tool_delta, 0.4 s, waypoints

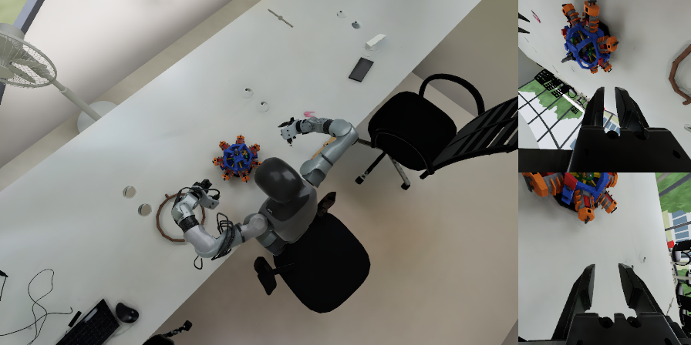R 98 1099 557, -68 71 20, -32 -54 78, 33. L -225 1035 285, 16 76 63, -64 56 -52, 15. Camera 1235, -1 95 30, 100 1 0

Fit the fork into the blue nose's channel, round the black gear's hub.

R444515478470498559501 L501500501500500500501
